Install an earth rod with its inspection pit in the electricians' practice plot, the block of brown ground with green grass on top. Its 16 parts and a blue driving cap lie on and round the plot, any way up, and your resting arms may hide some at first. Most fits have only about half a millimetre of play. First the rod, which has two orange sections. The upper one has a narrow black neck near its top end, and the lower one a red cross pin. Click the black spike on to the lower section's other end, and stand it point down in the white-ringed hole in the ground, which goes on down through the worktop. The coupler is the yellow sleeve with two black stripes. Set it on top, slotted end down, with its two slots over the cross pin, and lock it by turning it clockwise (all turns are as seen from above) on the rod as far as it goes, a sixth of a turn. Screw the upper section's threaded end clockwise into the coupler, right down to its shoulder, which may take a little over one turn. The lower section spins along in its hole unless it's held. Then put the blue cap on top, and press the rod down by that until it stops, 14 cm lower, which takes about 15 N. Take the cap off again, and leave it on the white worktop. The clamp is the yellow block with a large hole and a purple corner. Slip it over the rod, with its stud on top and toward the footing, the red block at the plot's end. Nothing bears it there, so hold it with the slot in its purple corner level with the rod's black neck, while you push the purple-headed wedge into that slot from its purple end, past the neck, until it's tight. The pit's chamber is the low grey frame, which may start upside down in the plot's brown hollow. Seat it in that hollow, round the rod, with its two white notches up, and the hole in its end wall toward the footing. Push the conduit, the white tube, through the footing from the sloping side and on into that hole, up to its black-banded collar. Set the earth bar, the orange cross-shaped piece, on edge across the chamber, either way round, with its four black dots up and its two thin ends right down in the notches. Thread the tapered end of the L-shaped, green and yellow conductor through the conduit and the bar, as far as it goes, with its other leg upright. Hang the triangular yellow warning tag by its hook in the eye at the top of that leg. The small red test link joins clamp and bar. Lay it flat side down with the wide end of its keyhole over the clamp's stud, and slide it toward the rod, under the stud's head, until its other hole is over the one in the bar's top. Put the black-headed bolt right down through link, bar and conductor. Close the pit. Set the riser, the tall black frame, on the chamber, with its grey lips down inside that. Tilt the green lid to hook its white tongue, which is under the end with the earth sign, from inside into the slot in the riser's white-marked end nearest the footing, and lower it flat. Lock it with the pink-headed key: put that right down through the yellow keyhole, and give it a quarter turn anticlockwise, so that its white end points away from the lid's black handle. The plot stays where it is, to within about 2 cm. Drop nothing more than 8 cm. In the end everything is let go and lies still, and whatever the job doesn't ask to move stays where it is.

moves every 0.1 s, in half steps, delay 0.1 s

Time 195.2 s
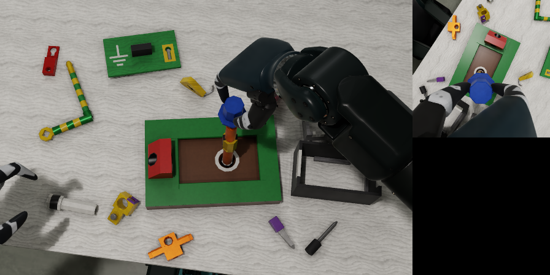C570 R504684329473595487452499588026e568643274 L433697301560579512531463588047e361646228

R500516500
R500516500
R500518498
R500520498
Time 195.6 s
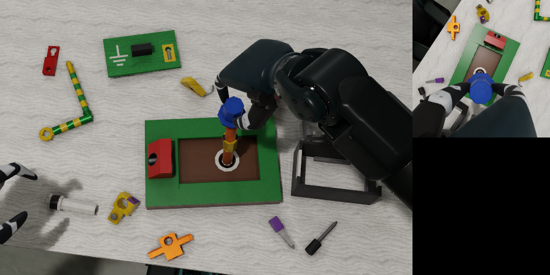C570 R503685329472595486452499588026e568644274 L433697301560579512531463588047e361646228

R502520498
R502518500
R502518500
R502516500
